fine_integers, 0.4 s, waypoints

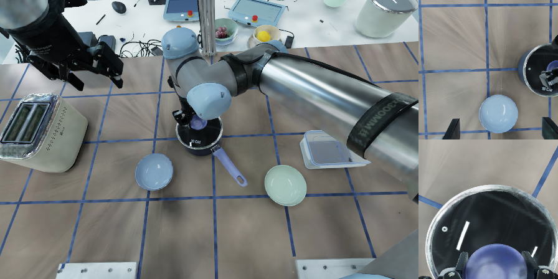R 552 48 123, -4 -2 -100, 43 -90 0, 62. L 510 238 373, 8 -3 -100, 0 -100 3, 87. Camera 223 -14 696, 42 4 -91, -2 -100 -5
55241,4763,12273,30541,6831,-643,6168,51044,23825,37280,31063,-34,1198,8719

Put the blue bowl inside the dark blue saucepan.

54956,4174,14814,30551,6830,-660,2077,51044,23824,37283,31063,-35,1199,8722
